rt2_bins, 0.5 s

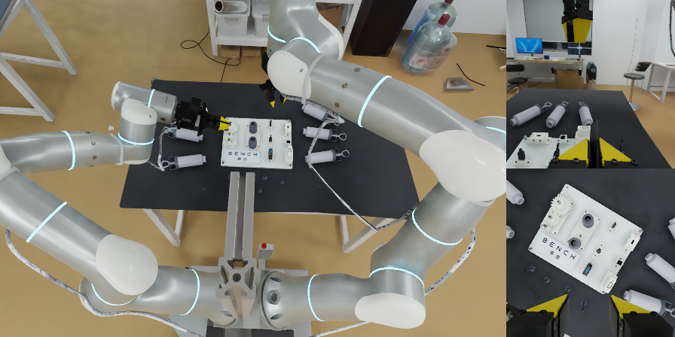R 566 -53 328, 0 0 -100, 50 -86 0, 33. L 534 120 231, -1 -96 -29, -100 1 0, 6. Camera -95 20 1034, 49 0 -87, 4 -100 3

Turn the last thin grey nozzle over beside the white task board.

0 118 167 133 128 128 127 151 141 103 134 82 129 112 255
